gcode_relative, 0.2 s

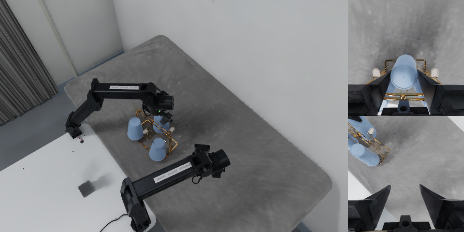R 314 -322 225, 26 27 -93, 71 -71 -1, 73. L 357 13 161, 22 7 -97, 16 -99 -4, 63. Camera -14 -563 1224, 34 42 -84, 78 -63 0

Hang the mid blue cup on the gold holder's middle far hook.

T1 G91 G1 X0.0 Y0.0 Z0.0 A0.0 B0.0 C0.0 S74.5
T2 G91 G1 X0.3 Y-1.8 Z-19.2 A1.0 B1.4 C0.1 S47.5
